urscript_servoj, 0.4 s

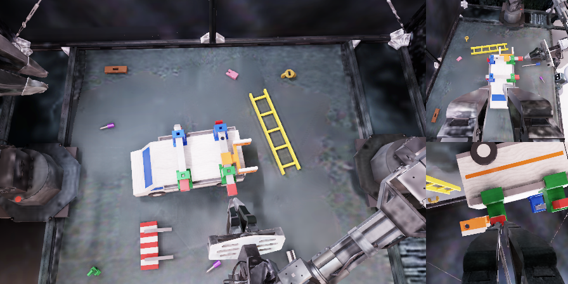R joints 34 32 -11 127 -95 135, -91 -25 150, 82 20 -53, -10 97 21, 0. L joints 5 -41 -1 2 83 -2, 30 244 473, 9 -75 -66, -99 -13 1, 15. Camera -188 29 822, 34 -2 -94, -3 -100 1
servoj([0.6009, 0.5623, -0.1843, 2.2198, -1.6651, 2.3505]) # right
rq_move(255) # right
servoj([0.0947, -0.7227, -0.0251, 0.0265, 1.4557, -0.0431]) # left
rq_move(198) # left

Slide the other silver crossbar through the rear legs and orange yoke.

servoj([0.6035, 0.5765, -0.1693, 2.2051, -1.6710, 2.3586]) # right
rq_move(199) # left
